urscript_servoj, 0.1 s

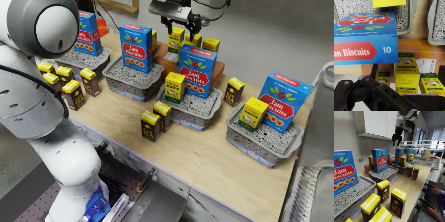R joints -15 -8 11 -115 1 118 -5, 567 -30 326, 19 -1 -98, -2 100 -1, 88. Camera -161 -398 790, 59 34 -73, 52 -85 2
servoj([-0.2585, -0.1314, 0.1989, -2.0056, 0.0095, 2.0571, -0.0880])
rq_move(2)

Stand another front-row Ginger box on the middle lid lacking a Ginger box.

servoj([-0.2437, 0.0554, 0.2225, -1.8048, -0.0562, 2.0004, -0.0214])
